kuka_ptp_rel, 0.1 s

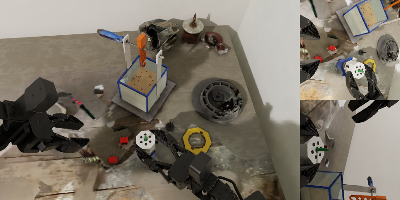R joints 5 -20 34 -122 -8 21 18, 386 107 137, 53 83 -17, 84 -54 0, 52. L joints 57 80 65 -139 65 57 -29, 355 271 201, 33 -48 -82, -82 -57 0, 40. Camera 150 59 777, 50 8 -86, 15 -99 0

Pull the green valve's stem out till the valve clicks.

R: PTP_REL {A1 -0.04, A2 0.06, A3 0.18, A4 1.25, A5 0.22, A6 -1.19, A7 0.04}
R: GRIP(11.0)
